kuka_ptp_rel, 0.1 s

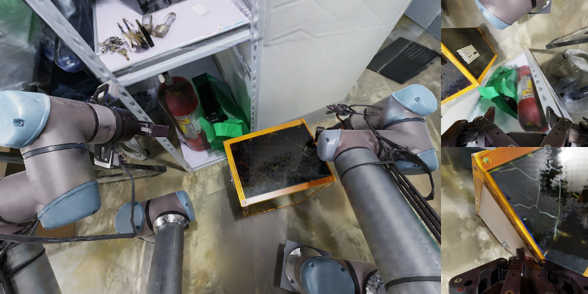R joints -80 -83 -122 -62 115 19, 414 -262 374, -2 42 -91, 14 90 41, 0. L joints -60 -34 -115 -96 75 29, 262 230 606, 49 -2 -87, 3 100 -1, 88. Camera 58 -90 1048, 37 23 -90, 26 -96 -14

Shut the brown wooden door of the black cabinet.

R: PTP_REL {A1 -0.54, A2 -0.19, A3 0.74, A4 -0.90, A5 0.02, A6 -0.62}
